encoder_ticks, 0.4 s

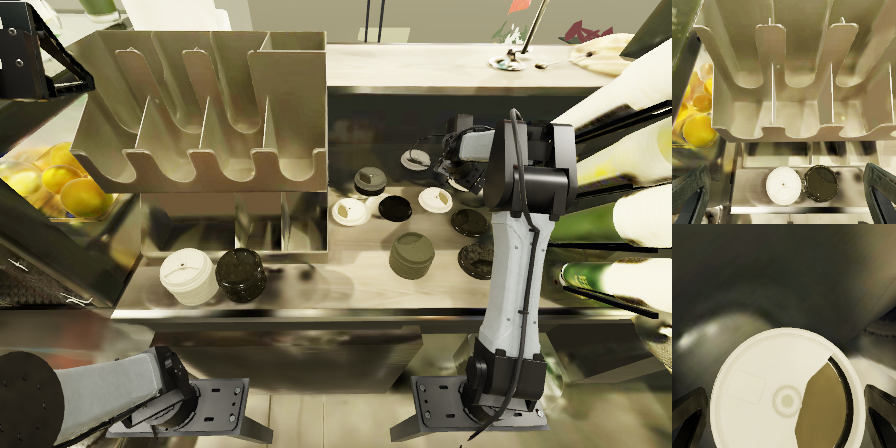R joints -7 138 103 -20 27 33, 566 -401 21, 46 -52 -72, -75 -66 0, 98. L joints 28 69 121 -93 21 17, 207 289 439, 79 0 -61, 1 -100 0, 98. Camera -74 -3 548, 66 -2 -75, -1 -100 1
1963,3614,3220,1821,2354,2421,98,2365,2830,3421,992,2292,2246,98

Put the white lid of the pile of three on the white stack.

1963,3615,3220,1827,2355,2411,98,2365,2830,3421,992,2292,2246,98
